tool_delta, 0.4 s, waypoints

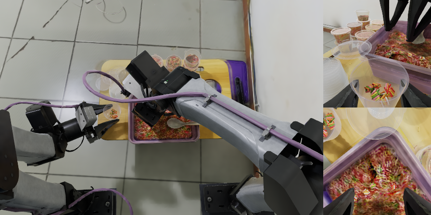R -28 624 198, -26 96 13, 56 4 82, 53. L -138 652 185, 88 16 44, 44 0 -90, 44. Camera 727, 2 95 30, 100 -2 0

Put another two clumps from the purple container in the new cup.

R487506519499492504501 L500500500500500500499
